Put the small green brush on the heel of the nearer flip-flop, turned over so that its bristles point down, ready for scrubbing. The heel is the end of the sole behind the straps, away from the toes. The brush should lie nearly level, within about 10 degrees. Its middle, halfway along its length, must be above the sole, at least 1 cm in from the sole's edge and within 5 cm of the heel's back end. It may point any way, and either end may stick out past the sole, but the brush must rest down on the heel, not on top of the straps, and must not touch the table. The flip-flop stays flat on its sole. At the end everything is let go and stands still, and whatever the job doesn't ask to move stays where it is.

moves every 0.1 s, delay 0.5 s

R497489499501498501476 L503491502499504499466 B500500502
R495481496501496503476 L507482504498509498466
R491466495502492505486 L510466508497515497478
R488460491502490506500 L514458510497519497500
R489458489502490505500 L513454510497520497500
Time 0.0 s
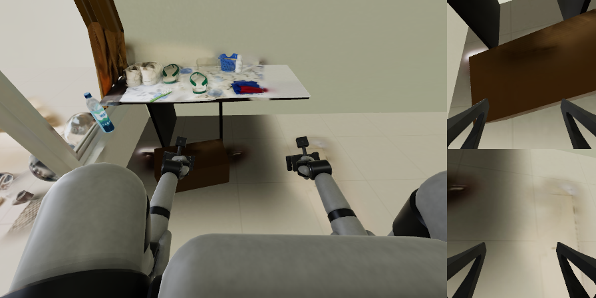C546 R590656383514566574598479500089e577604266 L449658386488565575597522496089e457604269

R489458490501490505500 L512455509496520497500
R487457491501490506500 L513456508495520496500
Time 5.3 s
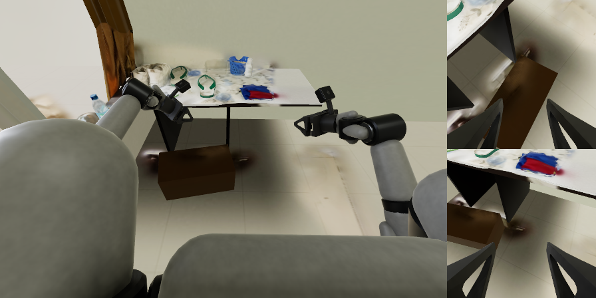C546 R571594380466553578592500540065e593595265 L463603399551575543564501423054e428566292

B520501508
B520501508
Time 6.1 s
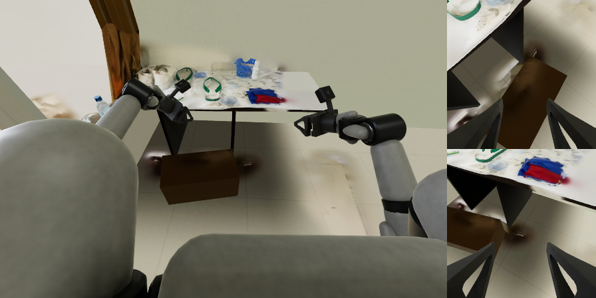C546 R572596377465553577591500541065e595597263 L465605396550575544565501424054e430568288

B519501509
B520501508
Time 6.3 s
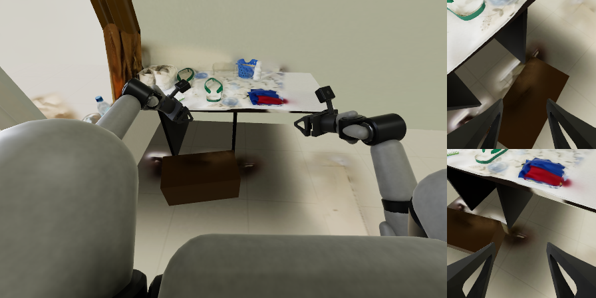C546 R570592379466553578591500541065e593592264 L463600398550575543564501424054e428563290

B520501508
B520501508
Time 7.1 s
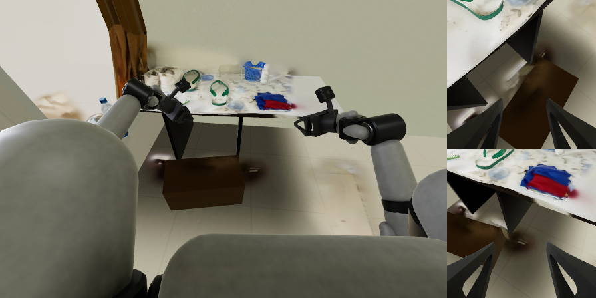C547 R572596377466553578592500540065e595597263 L465605397551575543564501423054e430568289

B520502509
B519501509
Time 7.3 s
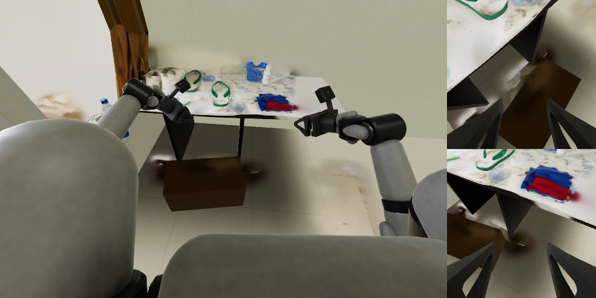C546 R572594373465553577591500541065e595595259 L464603392550575544565501424054e430566284

B519501509
B519501508
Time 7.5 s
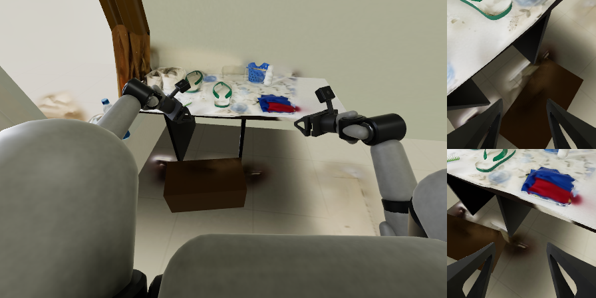C546 R569596376465553577591500541065e592596262 L462604395550575544565501424054e427567287

B519501508
B520501508
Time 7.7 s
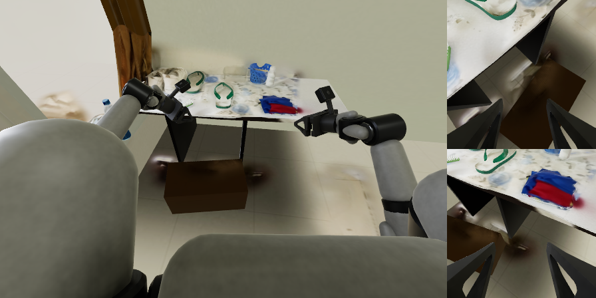C546 R569594379465553577591500541065e593595264 L462603397550575544565501424054e428566289

B520501508
B520501508
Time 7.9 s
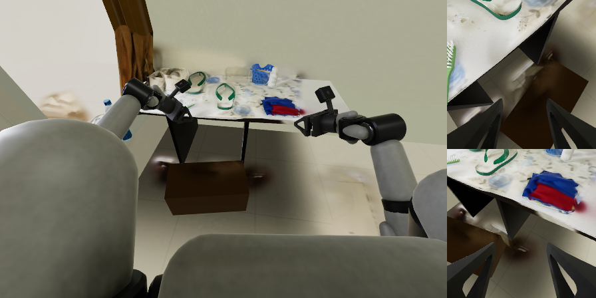C546 R570598377466553578592500540065e592598263 L463606397551575543564501423054e428569289

B520501508
B519501508
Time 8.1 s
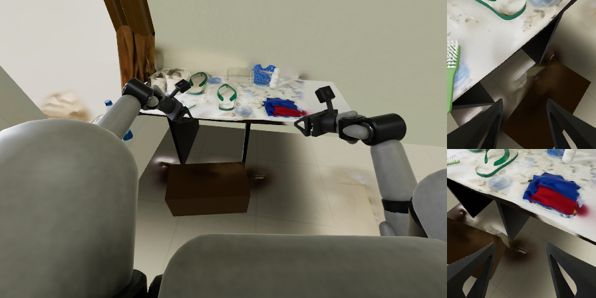C546 R570598378466553578592500540065e592598263 L463606397551575543564501423054e428569290

B519501508
B519501508
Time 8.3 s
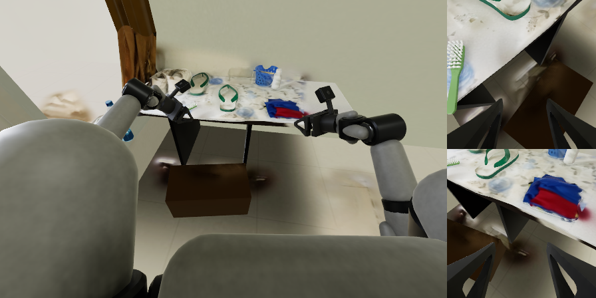C546 R569596378465553578591500541065e592597264 L462605397550575543564501424054e427568290

B519501508
B520502509
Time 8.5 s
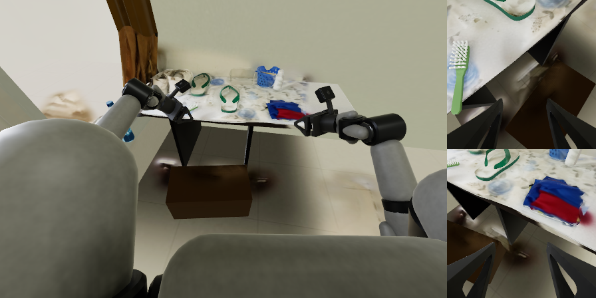C546 R572597376466553578592500540065e595597262 L465605396551575543564501423054e430568288

B520502509
B520502509
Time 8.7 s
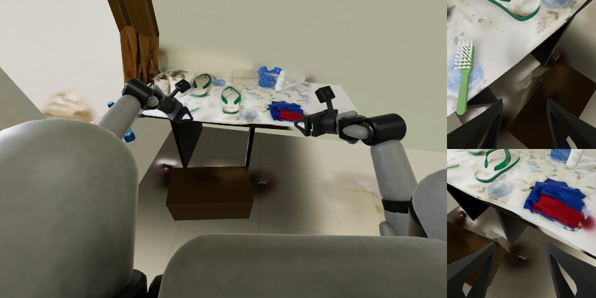C546 R572593379465553577591500541065e595594264 L465602398550575544565501424054e430565290

B519501508
B519501508
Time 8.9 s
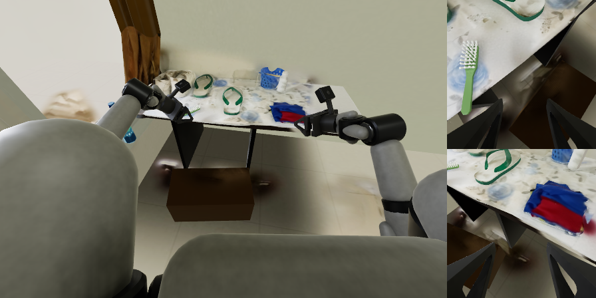C546 R572598379465553577591500541065e596599265 L465607398550575544565501424054e431570290

B519501508
B519501508
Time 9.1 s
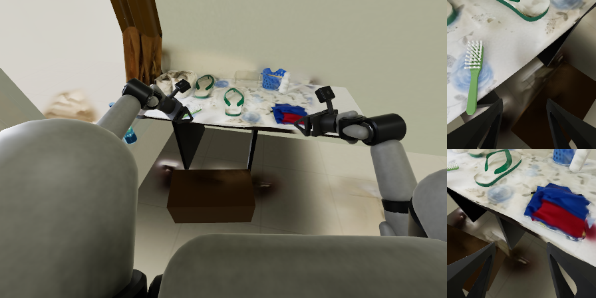C546 R572589376466553578592500540065e594590261 L465598396551575543564501423054e430561288

B520501508
B520501508
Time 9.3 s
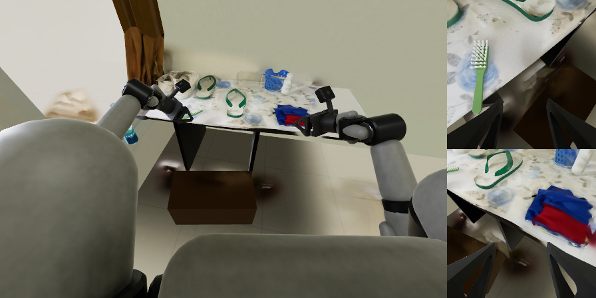C547 R570596376465553577591500541065e593597261 L463605394550575544565501424054e429568286

B520501508
B520501508
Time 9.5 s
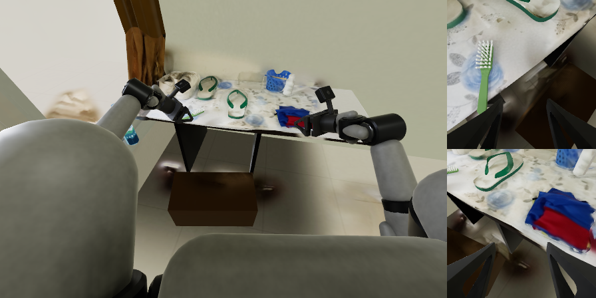C546 R572596376465553577591500541065e595597261 L465605394550575544565501424054e431568287

B519501509
B519501508
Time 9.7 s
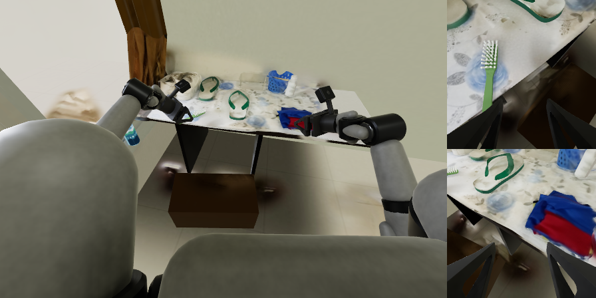C547 R572596377465553577591500541065e595596262 L464604395550575544565501424054e431567287

B519501508
B519501508
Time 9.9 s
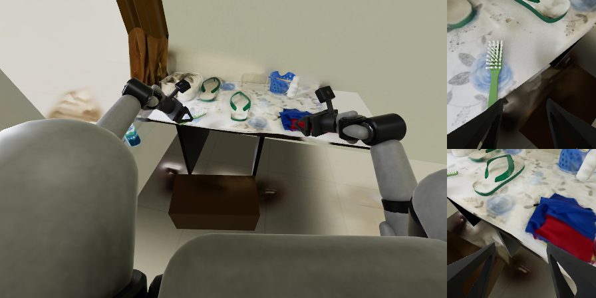C546 R570595378465553577591500541065e593596263 L463604396550575544565501424054e429567289

B520501508
B515501506
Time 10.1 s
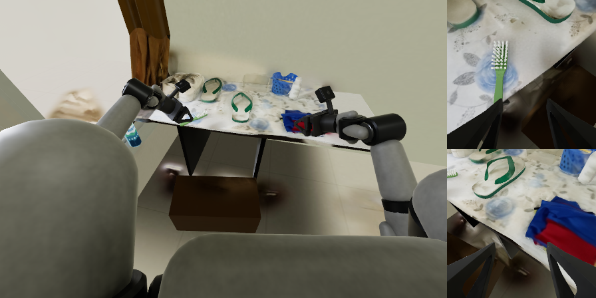C546 R570596379466553578591500540065e592597265 L463604399550575543564501423054e428568291

B510501504
B505501502
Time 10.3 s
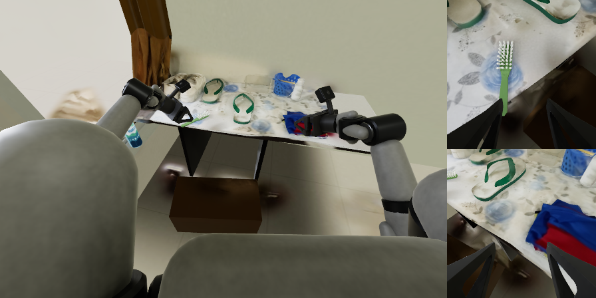C546 R570596379466553578591500540065e592597265 L463604399551575543564501423054e428568291

hold
hold
